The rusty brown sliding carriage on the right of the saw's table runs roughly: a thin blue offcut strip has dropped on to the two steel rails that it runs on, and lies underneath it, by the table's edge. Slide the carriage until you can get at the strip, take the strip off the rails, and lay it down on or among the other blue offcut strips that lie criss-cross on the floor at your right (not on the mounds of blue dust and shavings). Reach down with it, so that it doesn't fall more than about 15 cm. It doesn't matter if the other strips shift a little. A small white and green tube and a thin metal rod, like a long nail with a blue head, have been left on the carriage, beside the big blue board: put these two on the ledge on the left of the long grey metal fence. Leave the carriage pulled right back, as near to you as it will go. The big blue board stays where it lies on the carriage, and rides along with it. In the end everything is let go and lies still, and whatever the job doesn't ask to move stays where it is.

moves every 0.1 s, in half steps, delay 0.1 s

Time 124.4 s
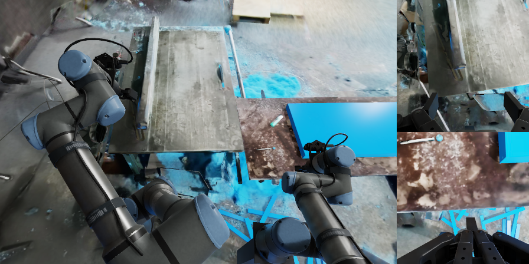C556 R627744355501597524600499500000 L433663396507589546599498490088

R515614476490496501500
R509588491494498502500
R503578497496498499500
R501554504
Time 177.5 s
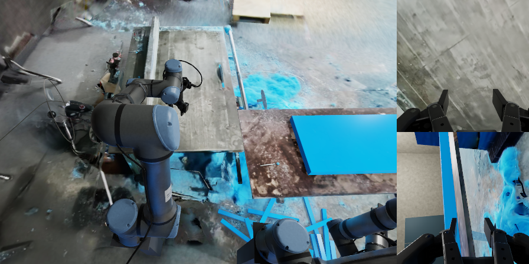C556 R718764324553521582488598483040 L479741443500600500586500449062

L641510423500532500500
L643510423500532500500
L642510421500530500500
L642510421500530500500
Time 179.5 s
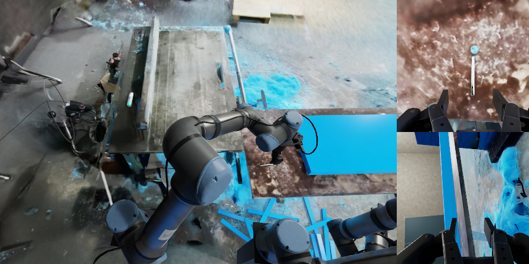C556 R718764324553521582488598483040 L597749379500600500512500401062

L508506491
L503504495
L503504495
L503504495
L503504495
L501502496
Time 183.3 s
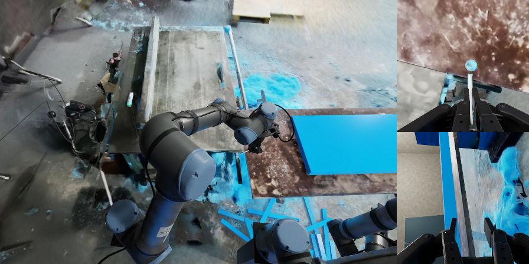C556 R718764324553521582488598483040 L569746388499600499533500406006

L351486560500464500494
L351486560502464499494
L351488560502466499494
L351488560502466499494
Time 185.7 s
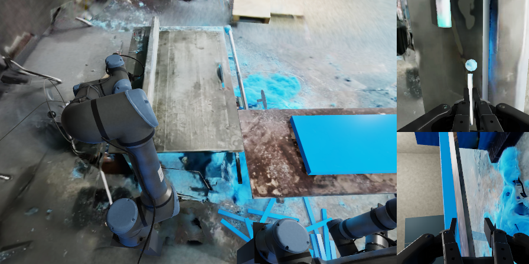C556 R718764324553521582488598483040 L415739448500600499600500500006

L453594516
L460584511
L475564506
L482548502
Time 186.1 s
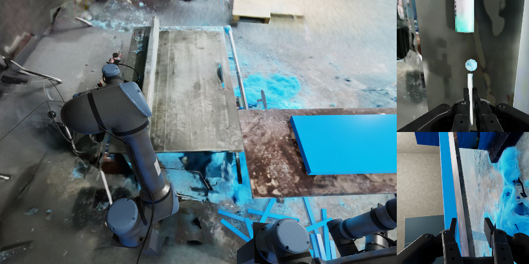C556 R718764324553521582488598483040 L406755451500600499600500503006

L491532499
L493528498
L496516499500500500518
L496508499500500500518
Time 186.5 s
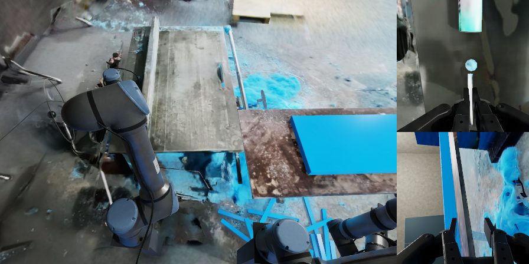C556 R718764324553521582488598483040 L404763452500600499600500503006

L496500499502500499518
L496500499502498499509
L496500499
L496498501
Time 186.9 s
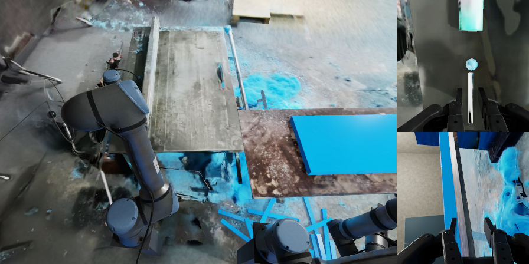C556 R718764324553521582488598483040 L404764452500600500600500503024

hold
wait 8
L500490500
L500482500
L499460498
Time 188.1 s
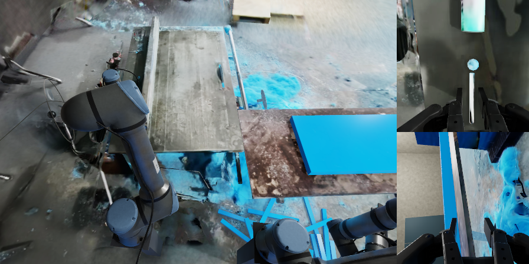C556 R718764324553521582488598483040 L403763452500600500600500503024

L501444497
L501414496504500501500
L502400493509500501500
L501394485519500500500
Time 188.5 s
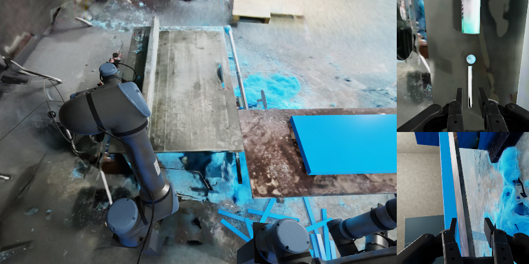C556 R718764324553521582488598483040 L403753452500600501600500503024

L501402478523500501500
L500418481523500501500
L501432485519500500500
L503458489513500500500
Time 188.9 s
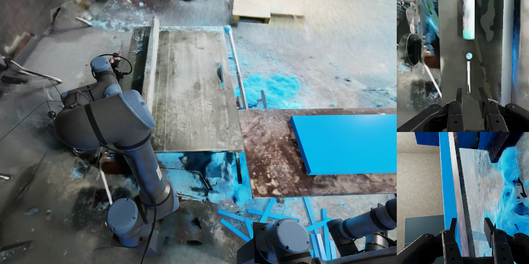C556 R718764324553521582488598483040 L403733449499599516600500504024

L501474491508502499500
L501492496
hold
hold
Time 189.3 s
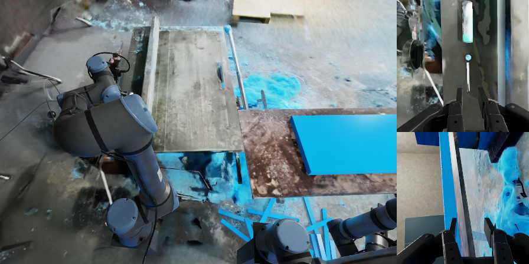C556 R718764324553521582488598483040 L403728448500598521600500503024

hold
hold
hold
hold
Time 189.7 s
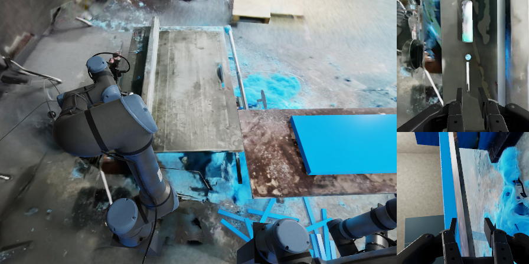C556 R718764324553521582488598483040 L403728447500598521600500503024

hold
hold
hold
hold
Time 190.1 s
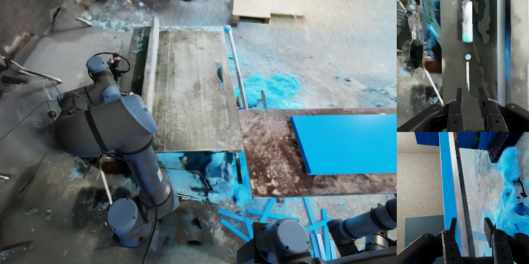C556 R718764324553521582488598483040 L403728447500598521600500503024

hold
hold
hold
hold
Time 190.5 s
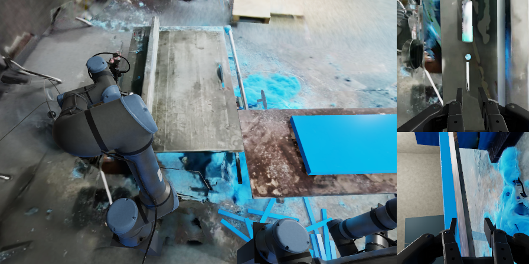C556 R718764324553521582488598483040 L403728447500598521600500503024

done
